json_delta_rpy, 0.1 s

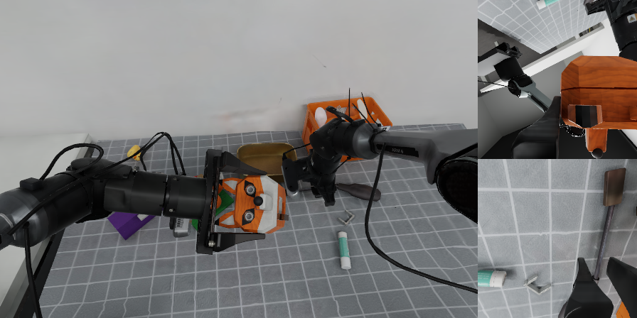R 400 -140 43, 14 -10 -99, 99 10 13, 26. L 222 27 273, 6 -95 -30, 89 -9 46, 82. Camera 11 42 616, 66 2 -75, -1 -100 -3

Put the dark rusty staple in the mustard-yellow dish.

{"right": {"position": {"x": -1.1, "y": 5.0, "z": 5.5}, "rotation": {"roll": 1.9, "pitch": -3.5, "yaw": 0.5}}, "left": {"grip": 0.41}}
